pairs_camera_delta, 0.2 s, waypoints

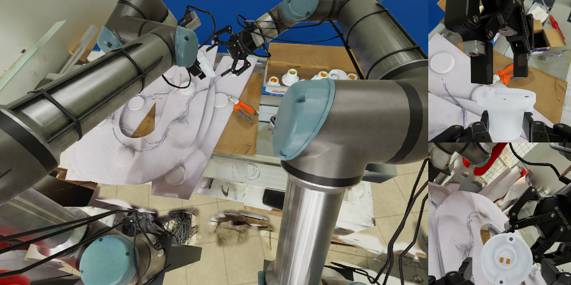R -2 -266 696, -84 45 30, -54 -75 -38, 88. L -47 -245 708, 47 36 81, 25 82 -51, 46. Camera 752, -8 -46 -89

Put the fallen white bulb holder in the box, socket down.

R: position x=-3 y=+1 z=+1 rotation rx=+0.1 ry=+0.1 rz=+0.0 grip=-1 | L: position x=+0 y=+0 z=+1 rotation rx=+0.2 ry=+0.2 rz=-0.1 grip=-40
